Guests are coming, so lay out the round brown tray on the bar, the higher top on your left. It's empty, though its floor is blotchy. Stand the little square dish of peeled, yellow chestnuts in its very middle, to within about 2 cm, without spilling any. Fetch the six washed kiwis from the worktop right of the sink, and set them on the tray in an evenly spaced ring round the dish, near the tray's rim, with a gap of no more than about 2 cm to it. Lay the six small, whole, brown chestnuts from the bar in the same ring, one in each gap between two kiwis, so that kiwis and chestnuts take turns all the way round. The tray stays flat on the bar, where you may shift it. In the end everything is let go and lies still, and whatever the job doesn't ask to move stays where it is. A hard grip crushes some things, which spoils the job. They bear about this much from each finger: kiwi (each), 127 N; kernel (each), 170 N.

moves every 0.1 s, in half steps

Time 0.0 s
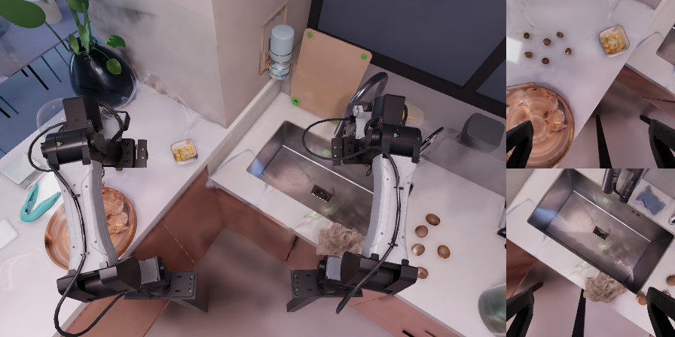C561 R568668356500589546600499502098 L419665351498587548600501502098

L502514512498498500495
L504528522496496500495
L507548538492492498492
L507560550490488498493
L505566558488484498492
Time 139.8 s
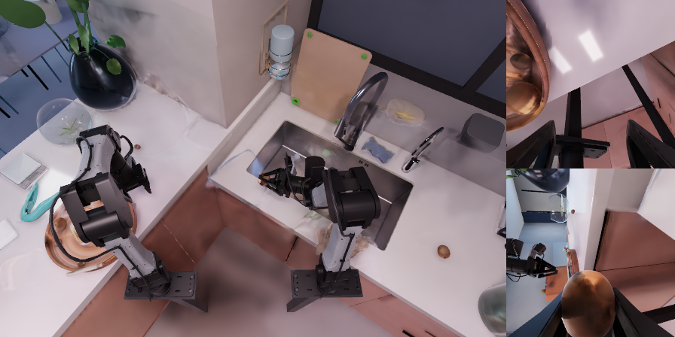C561 R507726367408525530526597498036 L414718347520596483587491549062

R441444531524518520500 L581484555492458490505
R441442529524518520500 L579484555492460490500
R441442529524520520500 L579484555490460490506
R441440529524520520500 L579482557490462490506
R443438529526520522500 L579484555490462490500
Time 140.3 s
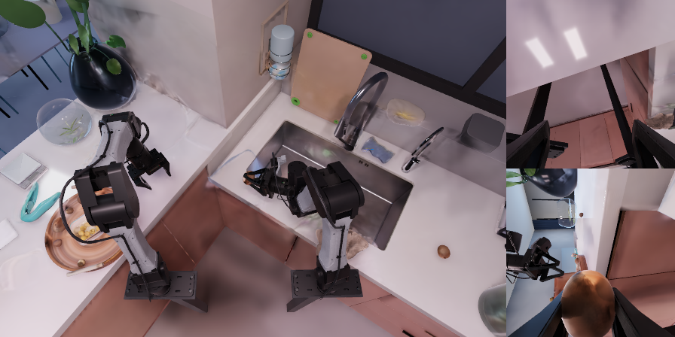C561 R494726368408520535520598495036 L427717359527595485576489564070

R443436531526520522500 L579484551490464490505
R441432537526520524500 L581484551490464490505
R441426537528518523500 L579484551490464490500
R441428539526518524500 L579486551490466490500
R443430537526518524500 L579488549488468490500
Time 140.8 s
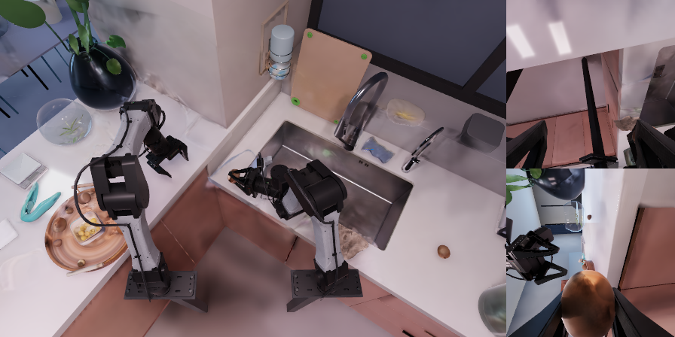C561 R481725370409514538514599495036 L440716372532594489564487576075

R443434541524518524500 L583490546488468490507
R445436543522516522500 L585490544488470490507
R451436545522514520500 L589494536486470490500
R457438543522514518500 L585496530486472492500
R473446533520512514500 L564496517486478494500
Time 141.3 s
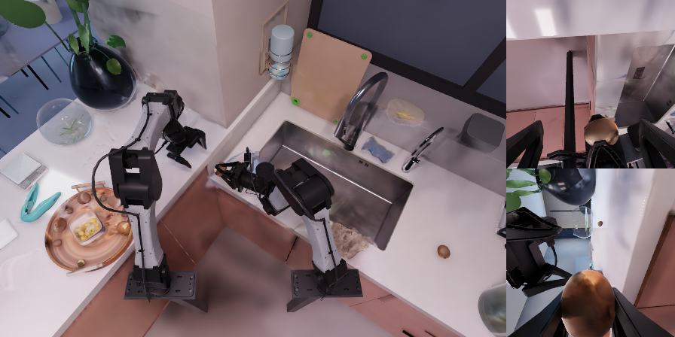C561 R470722375410509542508600497036 L455716381537592490553487584081

R480454524518510512500 L556502501488482494500
R484458520516508510500 L550504489488484496500
R484456520518508512500 L548508483490484496500
R484454518518508512500 L548510481490488496500
R488454514518506512500 L536502485494490496500
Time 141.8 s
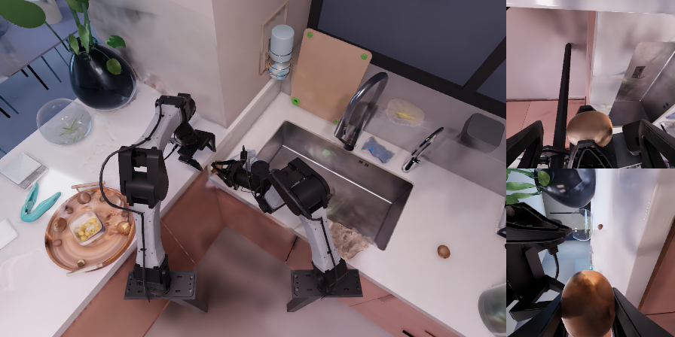C561 R468723377410509543509600497036 L462719380538591487548492587081

R490452514518506512500 L528492491498492496500
R492450516518506512500 L526492490498492496500
R490450516518506512500 L528490487498494496500
R490452514518506512500 L530490485
R488452512518506512500 L530486485
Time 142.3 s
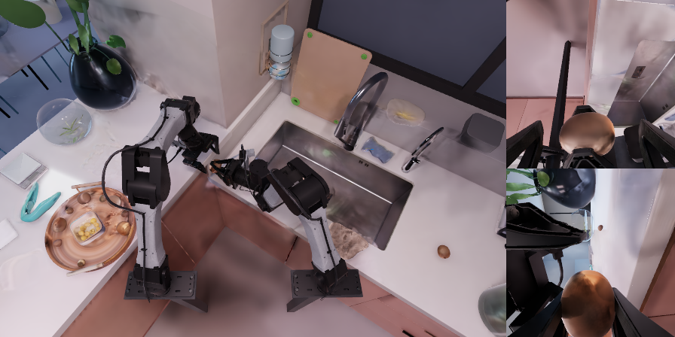C561 R466723378410510543509600497036 L465722379539591486546494589081

R490454512518506512500 L528484485
R492452512518506512500 L522478488
R494450512518506514500 L518472492
R496450512520506514500 L514470494
R496450512520506514500 L512472492
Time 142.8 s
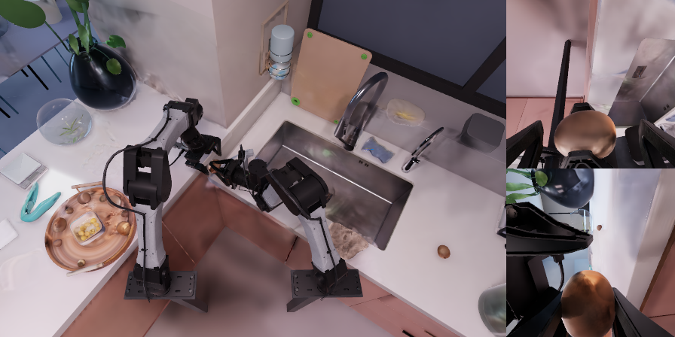C561 R466723378411510543509599496036 L467723378539591486546494589081

R496448512520506514500 L512472492
R496448510520506514500 L512472492
R498452506518504512500 L512476492
R500460504514502510500 L508486492
R500470502512502508500 L504496494
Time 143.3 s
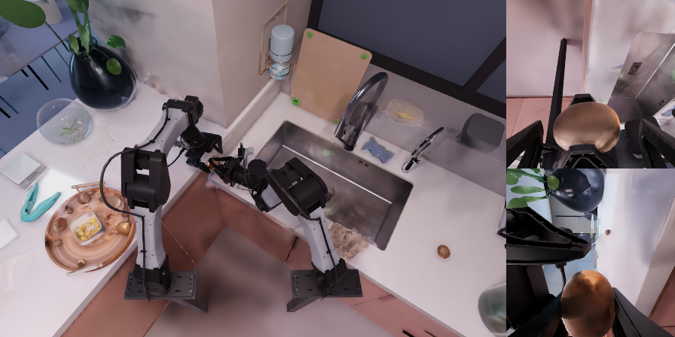C561 R465720379411505546506600501036 L468719378541591489545491589081

R500478500508500506500 L500504494
R500484500506500502500 L498504496
R500492498 L498504496
L498504498
L500504500
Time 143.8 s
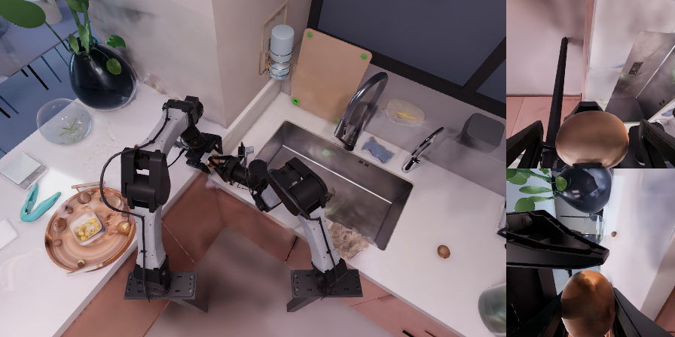C561 R465717380412501547504600505036 L468719377541590488544492589081

L500504500
L500504500
L500504500
hold
hold
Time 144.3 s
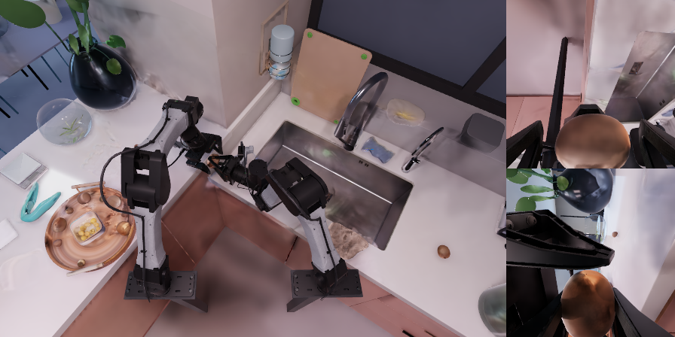C561 R465716380412501547504600506036 L468719377541590488544492589081

hold
R500506500
R500508498
R500506498
R500504498
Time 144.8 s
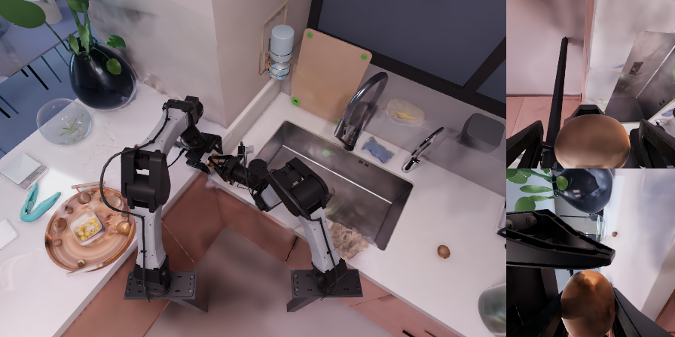C561 R465716380412501547504600505036 L468719377541590488544492589081

hold
R500504500498500500490 L500504500498500502460
L500504500498500502460
L498502502500500502460
L498502500498500502460
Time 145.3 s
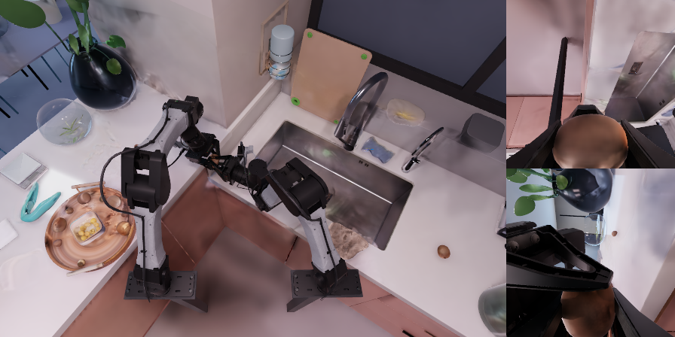C561 R465716380411501546504600505036 L468719378541590488544492589049

L498502500498500502460
L498502500498500502460
R502502500500500500519
R502500500500500500519
R510500496500500500514 L486498504
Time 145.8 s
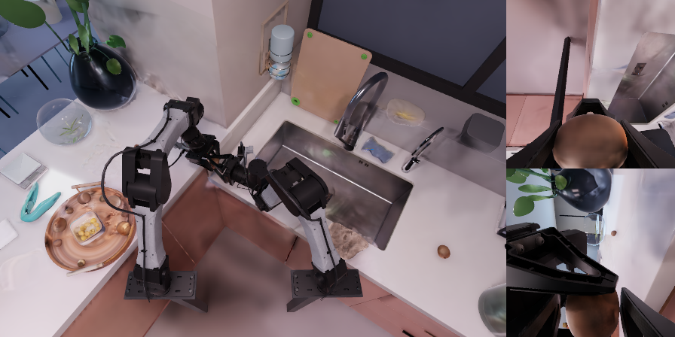C561 R465717379411502546504600504053 L468720377540591486545494589049

R518500492 L474492512
R530500487 L452488517
R536490485 L434488521
R546482483506500504500 L414488518504494502490
R556484481506500504500 L408486516502490504490
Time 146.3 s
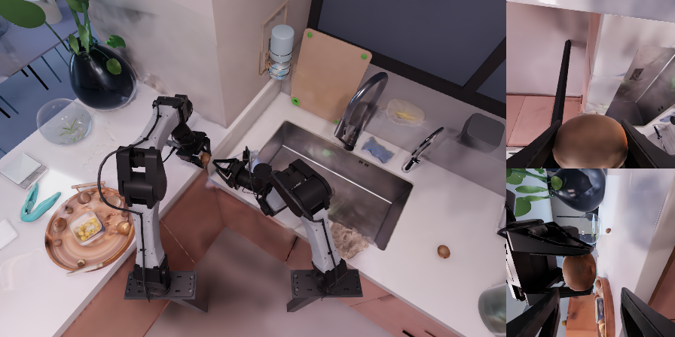C561 R470719376412504547506600502053 L460720379540591487542495590049

R560486481504498502500 L408488506500488508490
R560484483 L410486502500486508490
R560484487504496498500 L410490492500484510490
R560488489506494496500 L410488484500480510490
R560492489504494494500 L410488474500478512490
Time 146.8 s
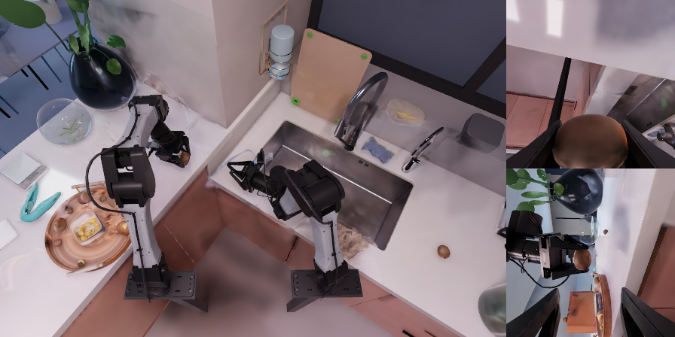C561 R483718374412505548507600502053 L441720379536593488530501596049

R560502489502494490500 L411482466500476514490
R558508487500492488500 L415474462504474516490
R558512487498492488500 L417470462506472518490
R558518489496492488500 L419474455506470518490
R560522487494492486500 L421480455506470518490
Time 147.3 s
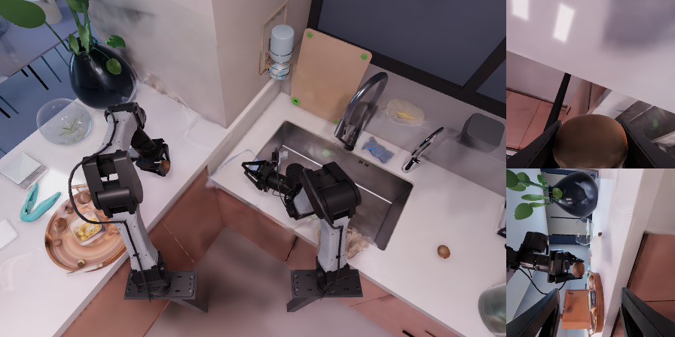C561 R495718373413510548512599503053 L426719369530595489513508599049

R560522487494490486500 L423484451504468520490
R560520487494490486500 L425486449504466520490
R558522485492490486500 L425486447504466522490
R558526483492490484500 L425488445504464522490
R558528483490488484500 L425488445504464524490
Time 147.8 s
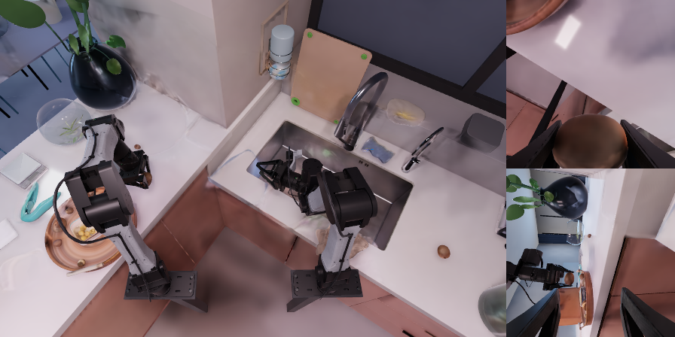C561 R508719374413517547520598502053 L413719357523597490491512599049

R558528483490488486500 L425490445504464524490
R558528483488488486500 L425490445502464524490
R556522485490488486500 L425490445502464524490
R556518487492488486500 L425492443502464524490
R556518487492488486500 L425492441500466524490
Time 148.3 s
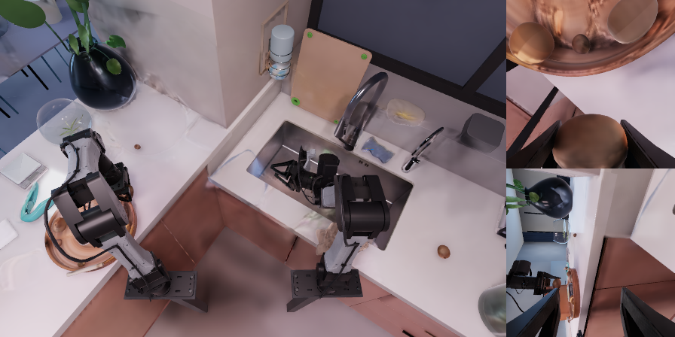C561 R521722374415527545530595499053 L400719346514599491468513594049

R556520485490488488500 L425492439500466526490
R556520481488488488500 L425492441500466526490
R556518479488488490500 L425492437500466526490
R556516477490488490500 L423490437500466526490
R554514475490488490500 L423492437500468526490
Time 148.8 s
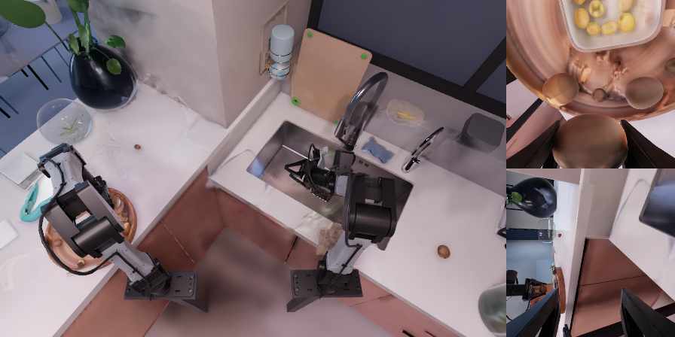C561 R533724375418538543540591498053 L387720333506599489447512584049

R554516473488488490500 L425492437498468526490
R551518471486490492500 L427494437498470526490
R551524469482490492500 L427492437498470526490
R551528467482492492500 L425494435498472524490
R553528467482492492500 L425494435498472524490
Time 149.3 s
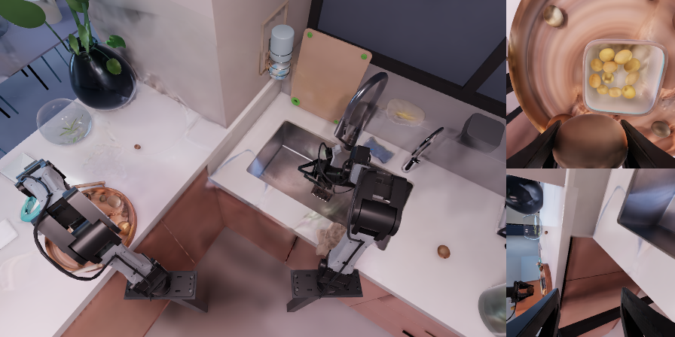C561 R545725374420546540549587498053 L374720321499599486430509571049

R555526467482492490500 L425500433498474524490
R555524467482492490500 L427504433496476524490
R553522465482492490500 L429514435496478522490
R551522463482494492500 L429522437494482522490
R551522461480494492500 L435540441494484518490
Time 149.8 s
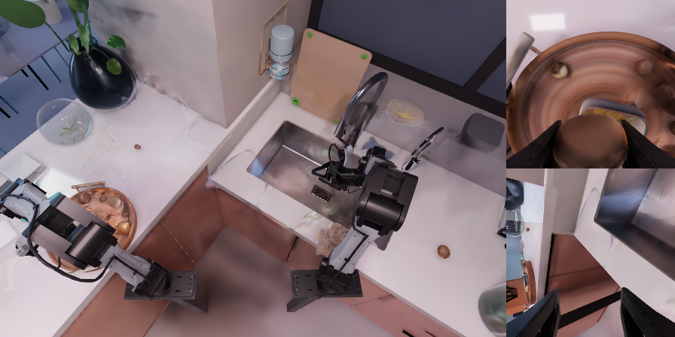C561 R557728373425555537558581497053 L363722310493599484419503558049

R551520461480494492500 L439556447494488516490
R551520461482494492505 L451566459496494514490
R551518459482494492505 L459570471498500512490
R549520457482494494500 L466562481500502512490
R549518457480494494500 L468552485500504512490
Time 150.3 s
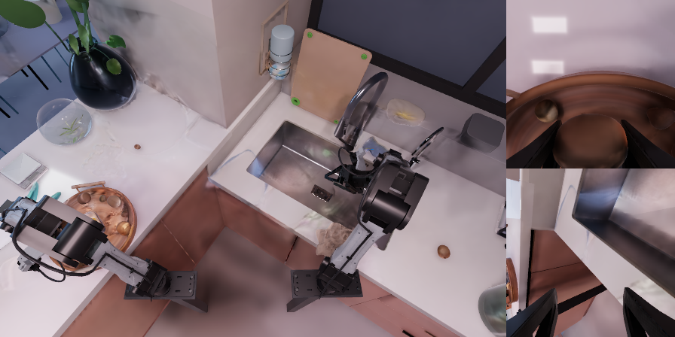C561 R571731370432565533568573495058 L358736303493598481415504553049

R547518455480494494500 L470538487500504514490
R545518455480496494500 L474530488500502512490
R545518453482496494500 L478516488500502512490
R545518451482496496500 L482508488498502510490
R527514459482496500500 L486502488498502508490
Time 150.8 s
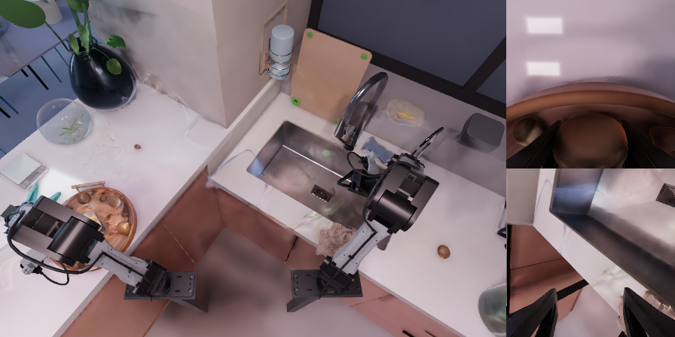C561 R582734365439574530576565494058 L356740302490598482415501553049

R521514460482496502500 L488500490498502508490
R517512462484496504500 L488500488498502506490
R517510462484496504500 L490500488498502506490
R513508468484500506500 L492500490
R507506468484500508500 L494500494
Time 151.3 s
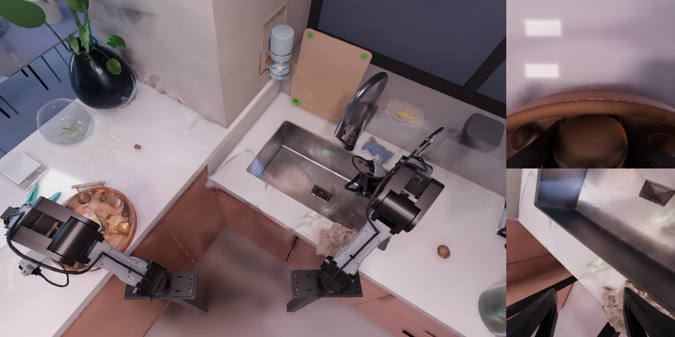C561 R588736362444578527580560494058 L355741301489598482416500554049

R501506470486500508500 L496498498
R503508470486500508500 L496498498
R503506470486500508500 L496498498
R503506470486500510500 L496498498
R505506472486500510500 L496498498
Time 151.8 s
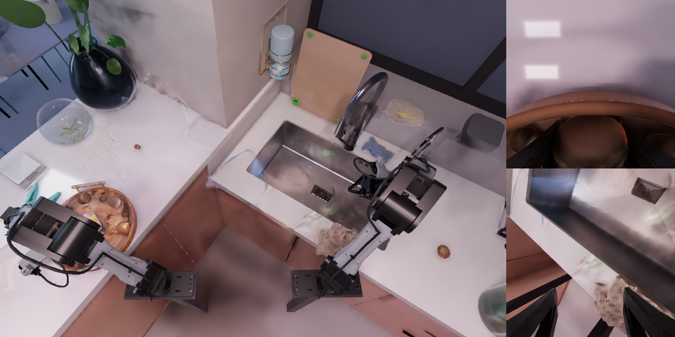C561 R591736360446580526582557494058 L355741301488598482416500554049

R501506472486500510500
R494504474486500512500
R488502476488502514500
R486502478488502514500
R486502480488502514500
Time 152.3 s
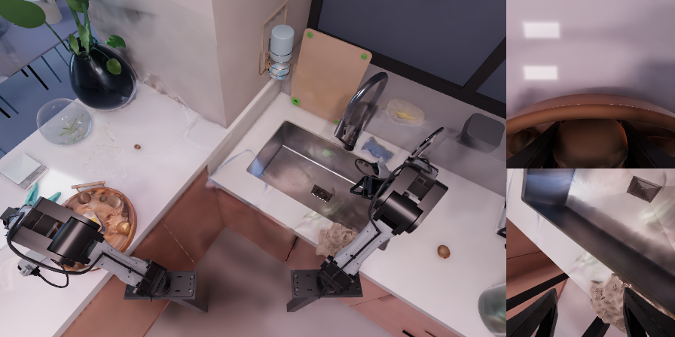C561 R593737360447581525583556493058 L354741301487597481416499554049

R486500480488502514500
R488500482490502514500
R490498486492502510500
R490496492496500508500
R492496498
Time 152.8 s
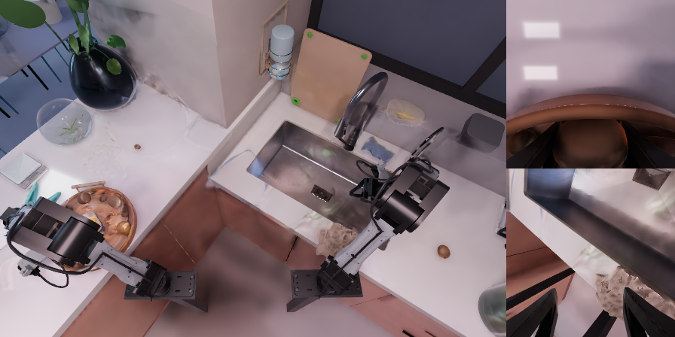C561 R592737357443580521580559490058 L354741301487597481416499554049

R496496502
R498498504
R498498504
hold
hold
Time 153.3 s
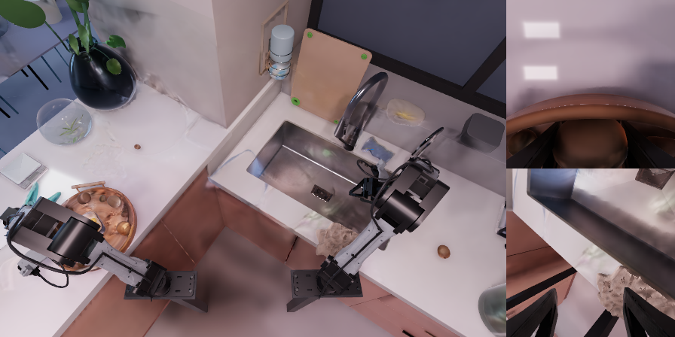C561 R591737357442579521579561490058 L354741301487597481416499554049

hold
hold
R518506492498500494500 L502496502500500500514
R536510483498498490500 L502496502500500500514
R554514475496498484500 L504486504500500500513
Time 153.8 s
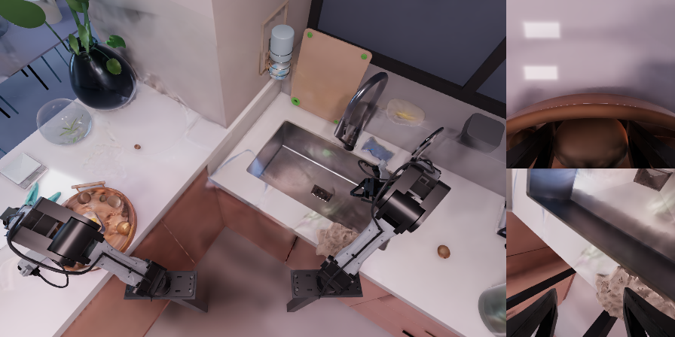C561 R593737357443579522580560490058 L354740301487597481416499554061

R561516467494496482500 L504478506
R561518463490496480500 L504464508
R559520461490494480500 L502452510
R559520459490494480500 L502436522
R561520459490492480500 L507426532500502502500
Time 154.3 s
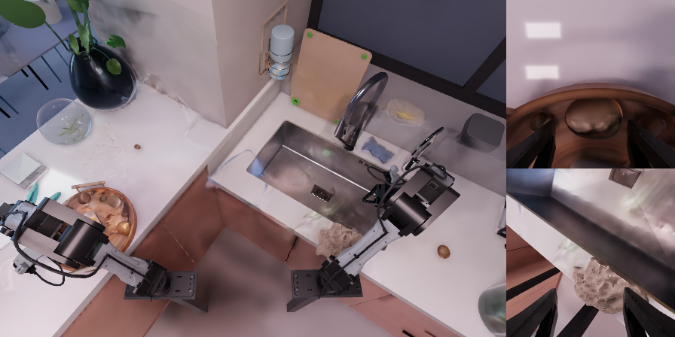C561 R605740352451585520585551490058 L355733302487597482416499555061

R561518461490492480500 L517428546500510502500
R561518461490492480500 L525436556498514502500
R561518459488494480500 L533452563496518500500
R561518459488494480500 L531462569496520502500
R561518459488494480500 L529472573496522502500
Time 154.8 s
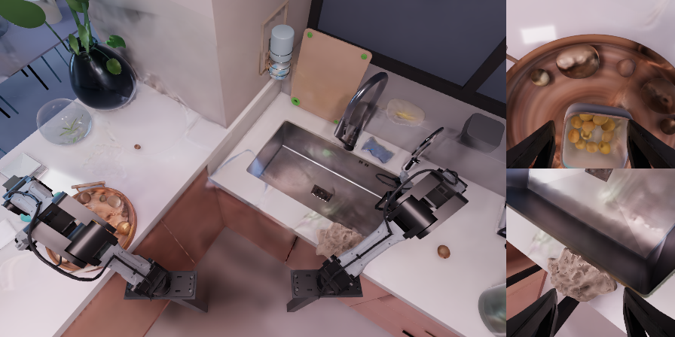C561 R616742346459590516590543490058 L361723315484597483425499566061

R563518461490494480500 L527476576498522504500
R563518461490494480500 L523482578498524506500
R567520461490494478500 L523488580498524508500
R567520463490494478500 L523494580498526508500
R569520463492494478500 L522498582498528508500
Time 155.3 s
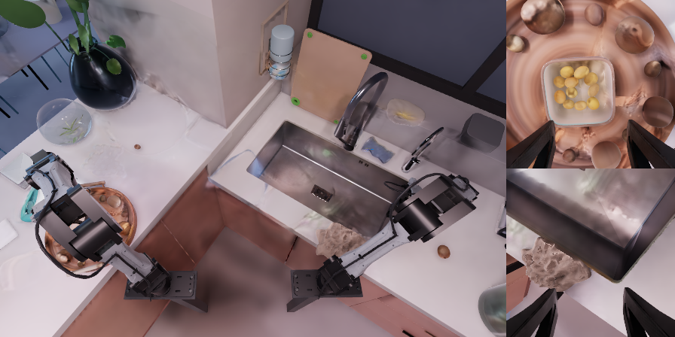C561 R626745340467594512593534490058 L368720330477597487440497580061

R571518465492494478500 L520502584498530508495
R571518465492494478500 L518506586496530508495
R571518465492494478500 L516510590496534506500
R571518465492494478500 L516510592496536508500
R571520465492496480500 L516510592498538508500
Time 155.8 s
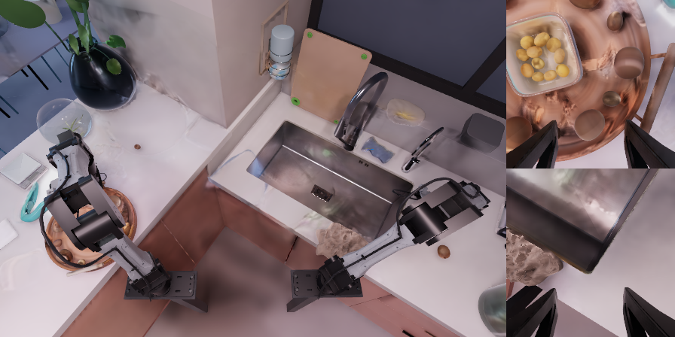C561 R637748335475596509596526491058 L374719346472596491458496591057

R571520465492496480500 L518510592498538508500
R571520465490496480500 L516510594498538508500
R571518465490496480500 L516510596498538508500
R571518465490496480500 L518512596498540508500
R571520465492496480500 L520512596496540510500
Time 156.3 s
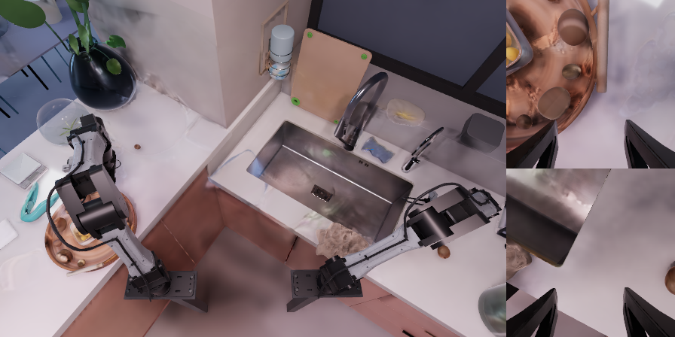C561 R648751330483598506598518492058 L380720362467595498482496598057

R571520465492496480500 L520512596496540510495
R571522465492496480500 L520512598498538510495
R573522467492496480500 L522514596498538508500
R571522467492496482500 L522516596498536508500
R571522469490498482500 L524518596498536508500
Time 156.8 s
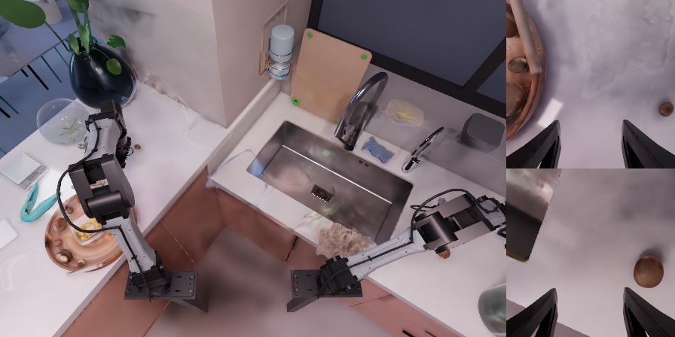C561 R658754325489599505599511494058 L385720377464593505504496600052

R571522469490498482500 L524520596496536508500
R569524469490498484500 L526524596496534508500
R567524469492498484500 L524524590496530506500
R552518473492498486500 L519524564496522506500
R542516477492500490500 L515528550494518504500
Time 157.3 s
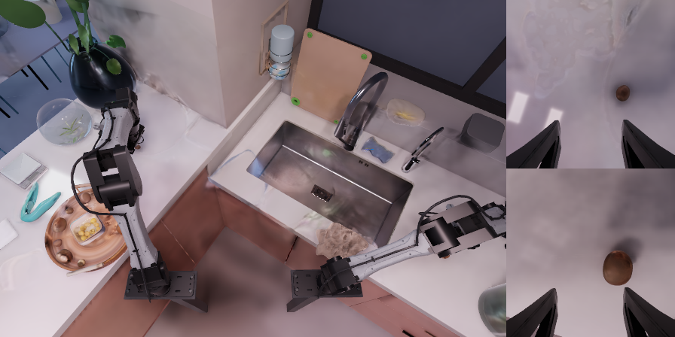C561 R669759321495600503600505495058 L390721394463592512523496597052

R538512481494500490500 L513528544494516504500
R540512483494500490500 L513528548496516504500
R530512479494500494500 L515530544496514504500
R526510482492500494500 L513528532496510504500
R520508482492502496500 L509526530496508504500
